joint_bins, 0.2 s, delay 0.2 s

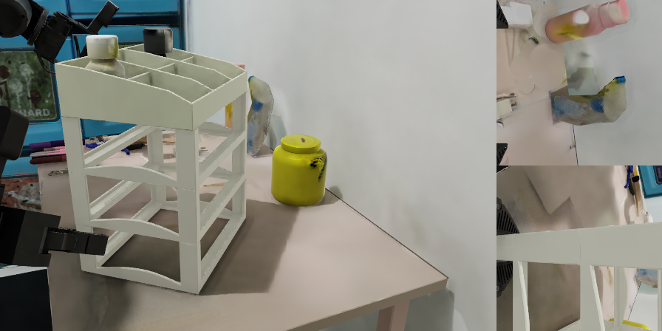R joints 47 -58 23 -101 -18 -26 6, 185 -199 45, 52 66 -55, 79 -62 0, 24. L joints 36 10 7 -135 6 38 -8, 380 244 136, 81 -9 -57, -14 -99 -3, 108. Camera 177 -774 374, 36 86 -37, 93 -37 2

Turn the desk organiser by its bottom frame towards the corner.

130 133 128 123 129 133 119 1 128 128 128 128 128 128 128 255
